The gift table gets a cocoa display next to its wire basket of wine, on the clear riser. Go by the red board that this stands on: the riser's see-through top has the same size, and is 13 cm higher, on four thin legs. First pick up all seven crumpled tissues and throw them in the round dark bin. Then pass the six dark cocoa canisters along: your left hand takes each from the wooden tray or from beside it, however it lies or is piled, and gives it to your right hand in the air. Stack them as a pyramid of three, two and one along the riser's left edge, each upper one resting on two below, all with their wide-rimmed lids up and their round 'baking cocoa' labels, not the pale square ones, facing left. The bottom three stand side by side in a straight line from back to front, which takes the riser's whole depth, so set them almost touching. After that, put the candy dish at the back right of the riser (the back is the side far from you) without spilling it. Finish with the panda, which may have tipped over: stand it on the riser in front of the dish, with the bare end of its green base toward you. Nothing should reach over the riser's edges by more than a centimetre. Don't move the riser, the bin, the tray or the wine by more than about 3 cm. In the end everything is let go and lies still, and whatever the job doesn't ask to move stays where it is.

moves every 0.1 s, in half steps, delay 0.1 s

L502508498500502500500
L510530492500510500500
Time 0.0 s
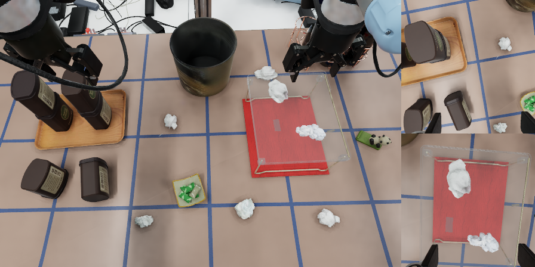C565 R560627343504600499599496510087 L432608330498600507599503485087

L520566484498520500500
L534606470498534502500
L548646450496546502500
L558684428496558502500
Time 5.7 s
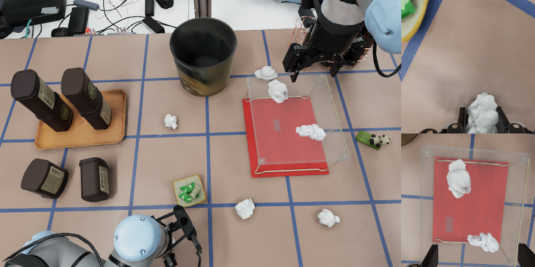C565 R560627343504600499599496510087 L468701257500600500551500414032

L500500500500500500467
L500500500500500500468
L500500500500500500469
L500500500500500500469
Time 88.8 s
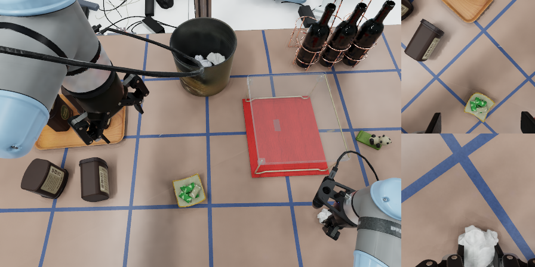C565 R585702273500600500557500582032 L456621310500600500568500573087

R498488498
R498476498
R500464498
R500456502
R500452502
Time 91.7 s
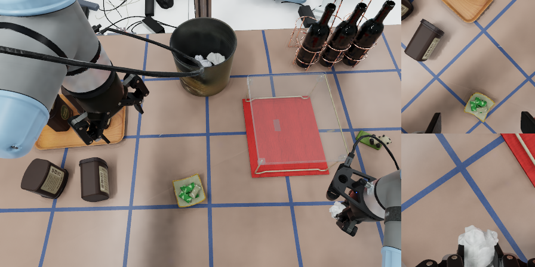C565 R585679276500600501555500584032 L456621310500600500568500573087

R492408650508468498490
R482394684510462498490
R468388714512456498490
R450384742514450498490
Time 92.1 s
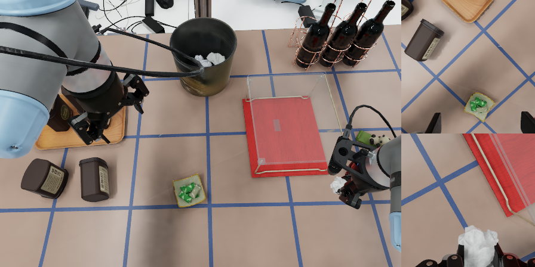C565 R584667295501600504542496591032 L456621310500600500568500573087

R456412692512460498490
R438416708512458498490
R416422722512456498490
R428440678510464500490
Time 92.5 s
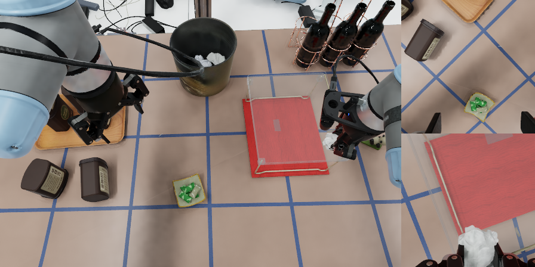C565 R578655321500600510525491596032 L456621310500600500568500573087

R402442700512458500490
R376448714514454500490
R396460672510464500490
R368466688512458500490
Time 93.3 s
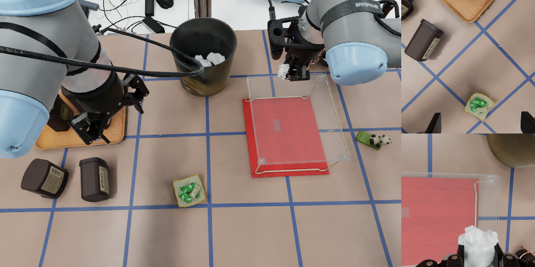C565 R550645367495598519492481598032 L456621310500600500568500573087

R298508660514454500490
R336510624510464500490
R330516612512464500490
R332520598510466500490
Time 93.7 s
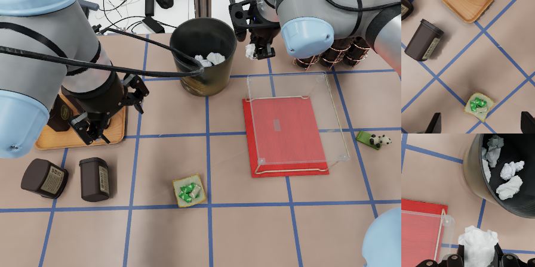C565 R528646385492597523475476594032 L456621310500600500568500573087

R328524588510466500490
R336526576510468500490
R358526560508474500490
R394520542506480500490
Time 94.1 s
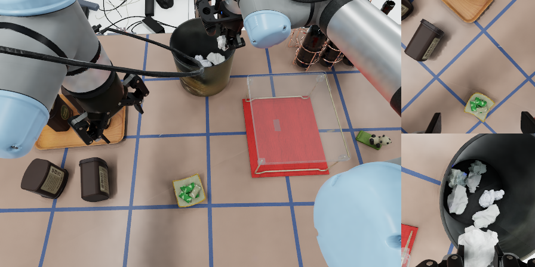C565 R508649395489596525463472589032 L456621310500600500568500573087

R430514526504488500490
R460508514502492500490
R480504506
R490502502
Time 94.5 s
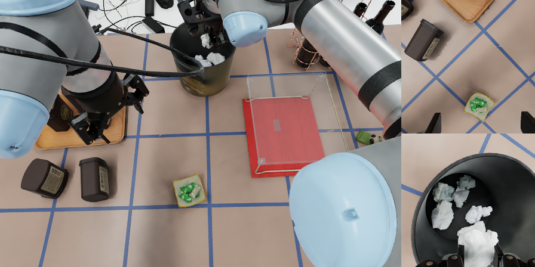C565 R500650398487596526458471586032 L456621310500600500568500573087

R496502500
hold
hold
R498498500500500500540
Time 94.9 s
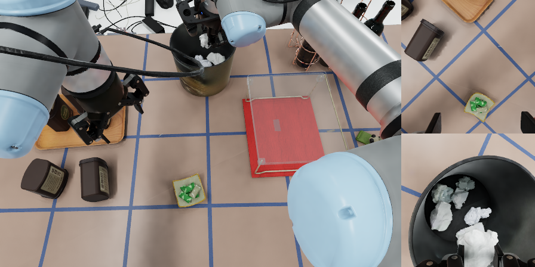C565 R500650399487596526458471586032 L456621310500600500568500573087

R498494500500500500540
R498494500500500500540
R498494500500500500540
R500496500500500500540
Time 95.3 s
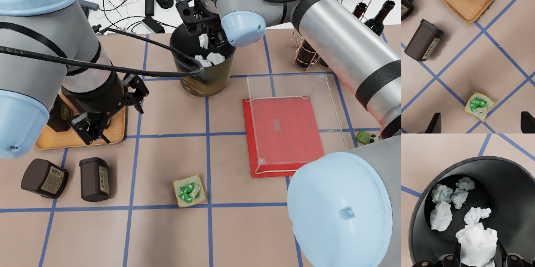C565 R500650399487596526458471586055 L456621310500600500568500573087

R500498500500500500533
R500498500500500500517
R500498500500500500516
R500498500500500500510
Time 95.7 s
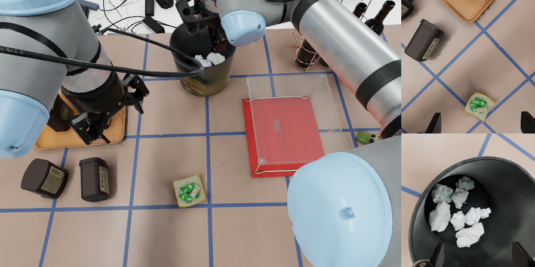C565 R500650399487596526458471586086 L456621310500600500568500573087

hold
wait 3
L498498506498502502500
L490496526494508502500
L476494554488516502500
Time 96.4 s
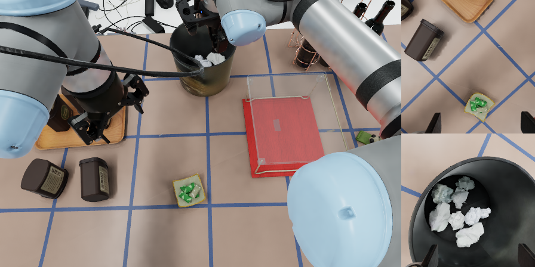C565 R500650399487596526458471586088 L456621310500600500569500573087

L458492588482524502500
L438494622474534502500
L416500650468542500500
L394510670462548496500
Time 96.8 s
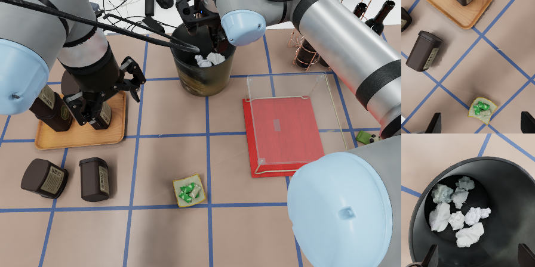C565 R500650399487596526458471586088 L450620322499600492576506564087

L374524680458552492500
L356540682456556486500
L342556674456556480500
L334570658456556474500
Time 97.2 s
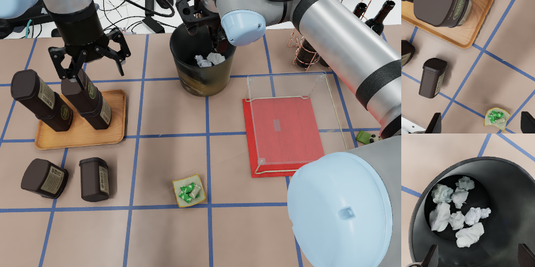C565 R500650399487596526458471586088 L437622341498597477587513547087

L334580638458552470500
L340586614462548468500
L356584590468540470500
L378574566474532474500
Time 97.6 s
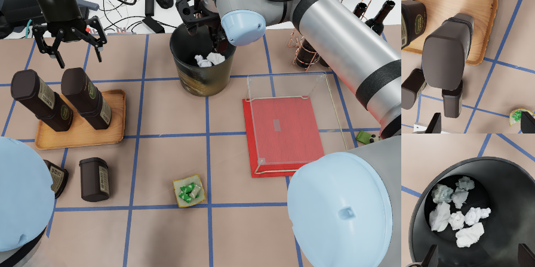C565 R500650399487596526458471586088 L416632360503591458597507522087

L410558544480524480500
L440540526488516486500
L466524514492510492500
L482514508496504496500
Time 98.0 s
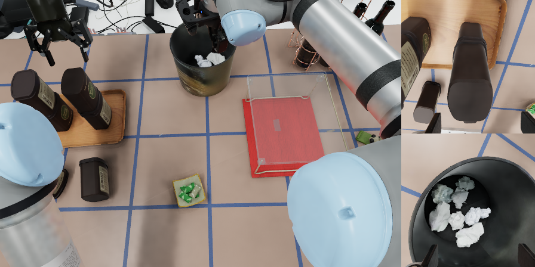C565 R500650399487596526458471586088 L406638365505587452599501513087

L490508504
L494504502
L496502500
hold
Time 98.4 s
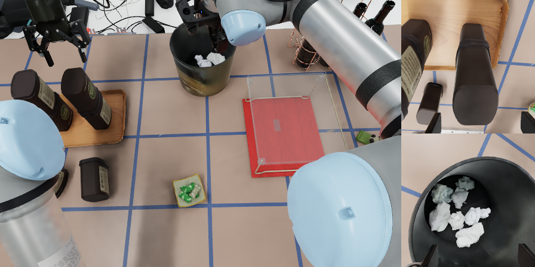C565 R500650399487596526458471586088 L405639365506587451599500512087

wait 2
L500512494
L500522488
L500532482
L500534478
L500536474
L500530478
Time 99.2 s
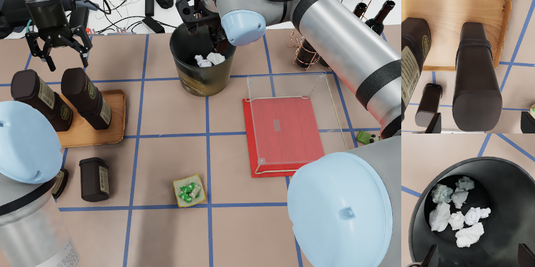C565 R500650399487596526458471586088 L405643363506587450599500512087

L500530478
L500530478
L502534478
L502534478
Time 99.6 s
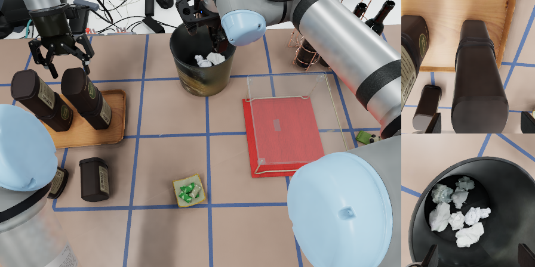C565 R500650399487596526458471586088 L405647361506587450599500512087

L502526482
L502526482
L502524484
L500522486
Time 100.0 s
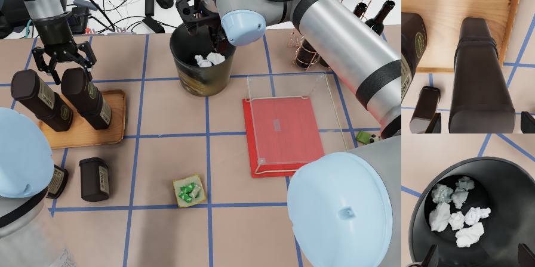C565 R500650399487596526458471586088 L405651358506587450599500512087

L500518488
L500516490
L500510492
L500506494
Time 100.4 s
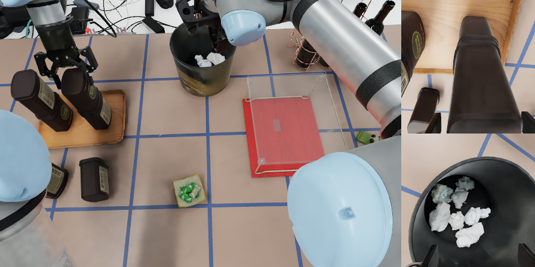C565 R500650399487596526458471586088 L405653357506587450599500512087

L500502496500498500460
L500500498500498500460
L500498500500498500460
hold
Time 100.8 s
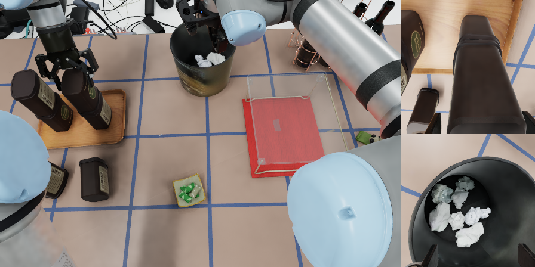C565 R500650399487596526458471586088 L405654356506586450599500512073

L502498500500500500460
L502498500500500500460
L500486500500500500460
L500474500500500500460
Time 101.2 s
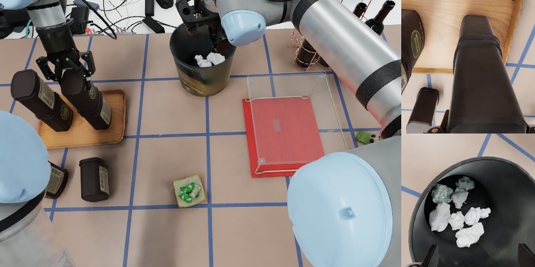C565 R500650399487596526458471586088 L405654356506586450599500512066

L500474500
L500466500
L502462500
L502456500
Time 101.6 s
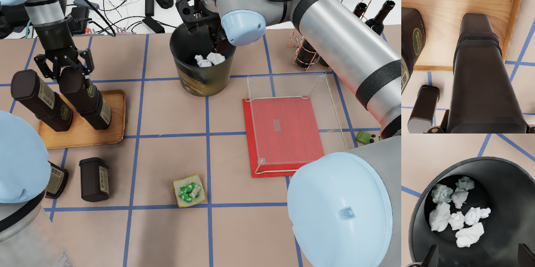C565 R500650399487596526458471586088 L405651356506586450599500512066

L502464500
L500472500
L500480500
L500486500
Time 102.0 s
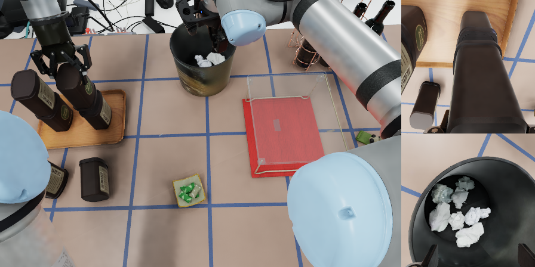C565 R500650399487596526458471586088 L405648356506586450599500512066

L500490500
L502492500
L502494500
L502494502
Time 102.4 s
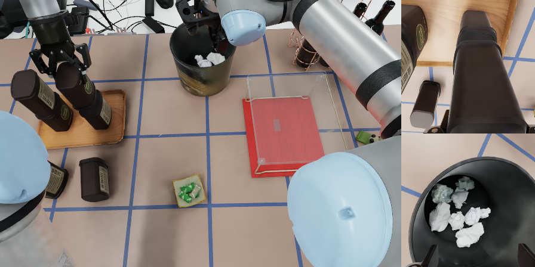C565 R500650399487596526458471586088 L405647356506586450599500512066

L500496502
L500496502
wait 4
L502500498
L506500492500502496490
L512502482498506490490
L522502470496510480490
L530502456494514472490
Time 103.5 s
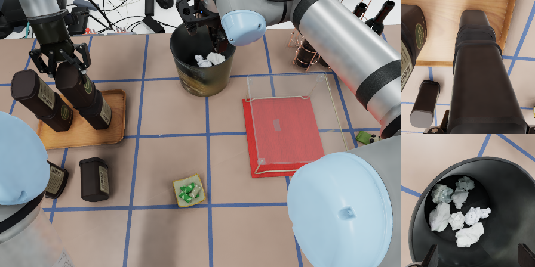C565 R500650399487596526458471586088 L406647355508586450599498511066

L538502444494516462490
L546502432494520454490
L554500422494522446490
L562498414494524438490
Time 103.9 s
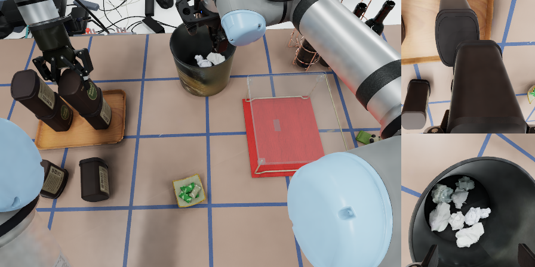C565 R500650399487596526458471586088 L410647348517583446598482504066

L570494408496524432490
L578490402500524426490
L584486400504524422490
L588480398508522418490
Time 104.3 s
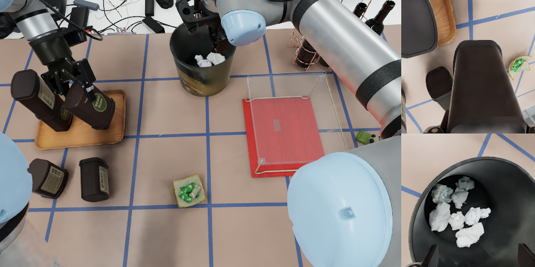C565 R500650399487596526458471586088 L419646337535574443589454494066

L592476398514518414490
L594472400518514412490
L596470404522510410490
L598466410528506412490
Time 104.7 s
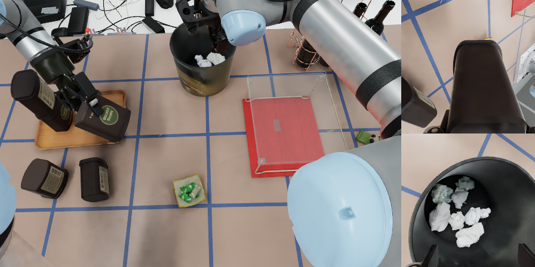C565 R500650399487596526458471586088 L430643325555561443566427485066

L596464416532502414490
L594464424536496416490
L592464432540492420490
L588466438544486424490
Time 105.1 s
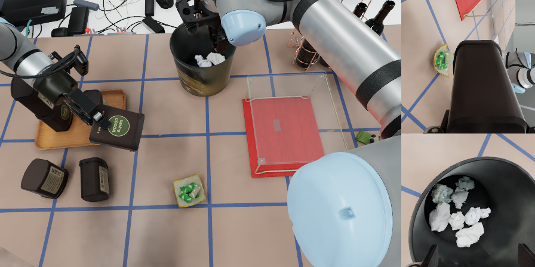C565 R500650399487596526458471586088 L442639315574545450536411473066

L582466446546482430490
L576470454546478436490
L570472460546476442490
L562476466546474448490
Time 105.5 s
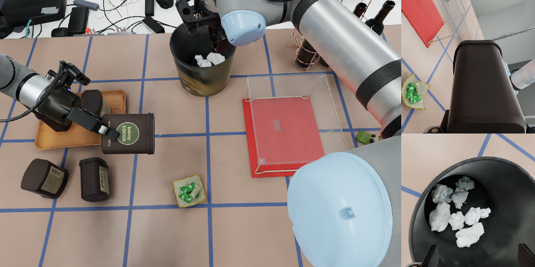C565 R500650399487596526458471586088 L452635309588529463512410458066

L556480472544474454490
L548484478542472460490
L542488482540472466490
L536492484536474472490
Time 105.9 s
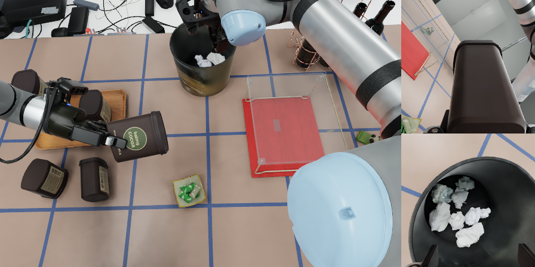C565 R500650399487596526458471586088 L458632306596517477501418442066

L530494488532476478490
L524496490526480484490
L518498492520484488490
L512500494514488492490
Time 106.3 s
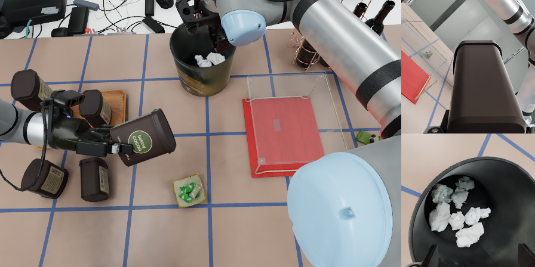C565 R500650399487596526458471586088 L462632304599511488500426432066

L508500496508492494490
L504500498504496496490
hold
hold
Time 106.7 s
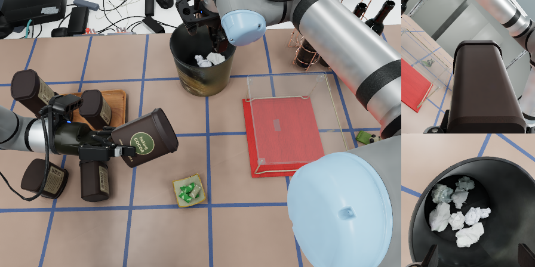C565 R500650399487596526458471586088 L462631304599509492500429430066

hold
hold
R498502490496500502500
R494508462486502508500
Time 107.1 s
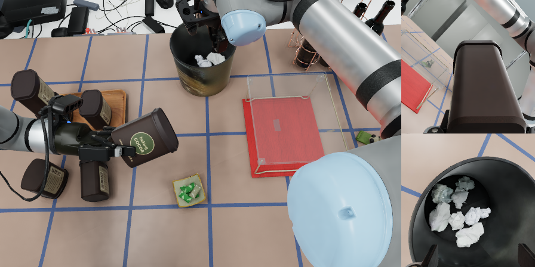C565 R500650398487596526458471586088 L462631304599509492500429430066

R488512420472506518500
R482512368454512528500
R474506314436518538500
R466492268418526546500
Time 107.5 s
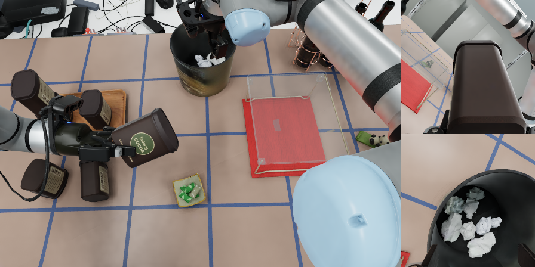C565 R498651387480597514462479590088 L462631304599508492500429430066

R460470232404534554500
R468470286424528542500
R462446274416534544500
R458424272412542546500
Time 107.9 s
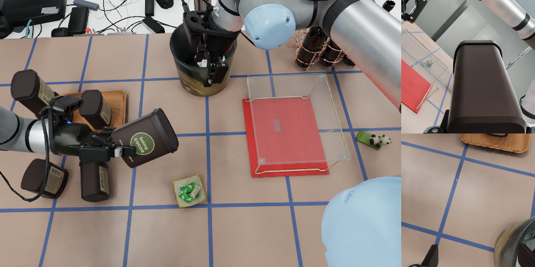C565 R494649362463592487474503596088 L462631304599508492500429430066

R454400264402550548500
R464414316420542538500
R464402330418544536500
R466398350420544534500
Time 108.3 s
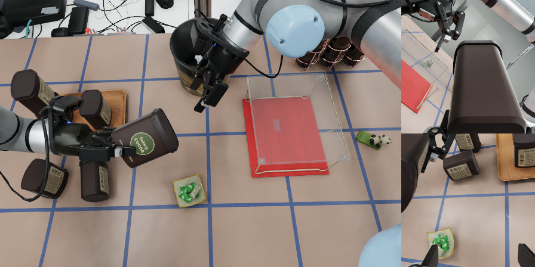C565 R489638333441571462488539592088 L462632304599508492500429430066

R466396366422546532500
R470404388430542528500
R478424420446534522500
R486450450464524514500
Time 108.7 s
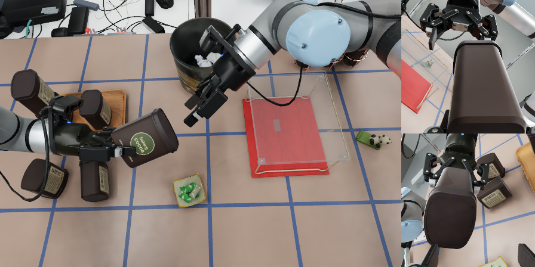C565 R485627317426550455497564577088 L462632304599508492500429430066

R492470472478514508500
R496486486488508504500
R498494494494504502500
hold
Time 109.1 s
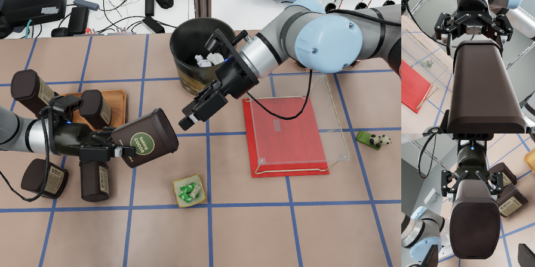C565 R484623314421543456499571571088 L462632304599508492500429430066

hold
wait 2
R492504494
R484510490
R474516484
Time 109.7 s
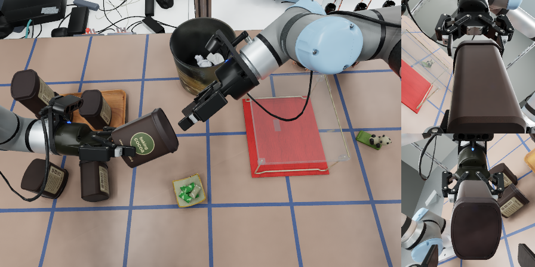C565 R483623313421543456499571570088 L462631304599509492500429430066

R468520480
R466520478
R464522478
R462522478
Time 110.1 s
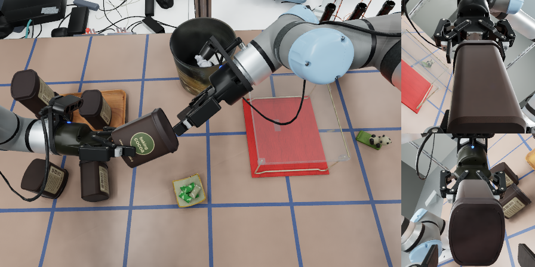C565 R480625311421543456499571570088 L462631304599509492500429430066

R460522478
R464518480
R466518480
R466518482
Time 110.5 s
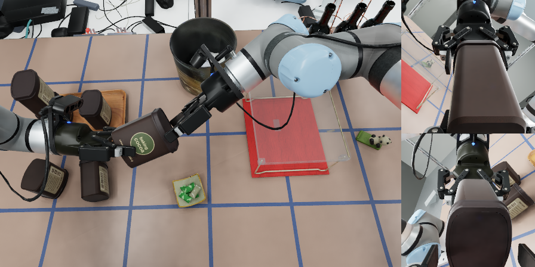C565 R475628308421543456499571570088 L462631304599509492500429430066

R472516484
R476514486
R484512490
R488508494
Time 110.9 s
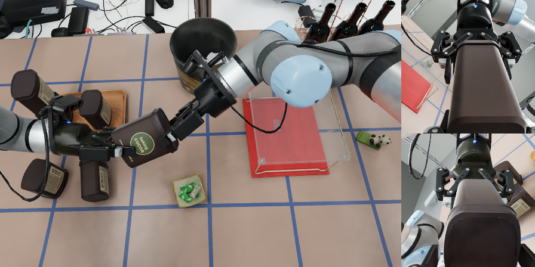C565 R472629307421543456499571570088 L462631304599509492500429430066

R492506498
R496504498
R496504500502500500460
R498504500502500500460
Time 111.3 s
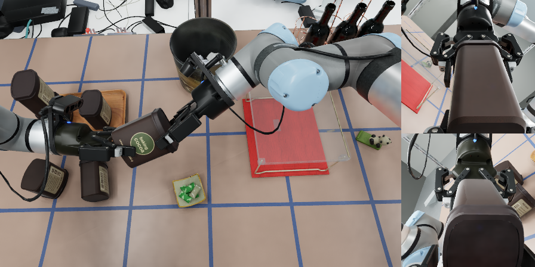C565 R471630306421543456499571570088 L462631304599509492500429430066

R498504500502500500460
hold
R498500498500498500460
R498502498500498500460
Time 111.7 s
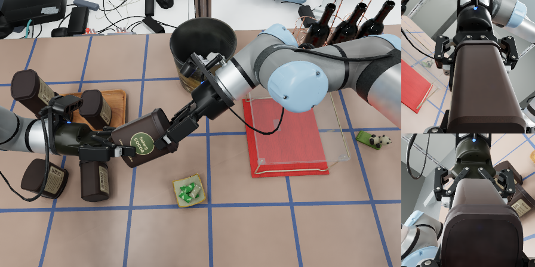C565 R471630306421543457499571571070 L462631304599509492500429430066

R498502498500498500460 L502500500500500500521
R498502500500498500460 L502500500500498500521
L502500500500498500521
L500500500500498500521
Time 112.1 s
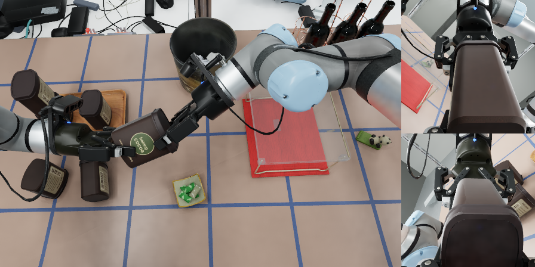C565 R471630306421543456499571571070 L462631304599509492500429430068

R504498504 L500502500500500500519
R510494508
R516490510
R518488512
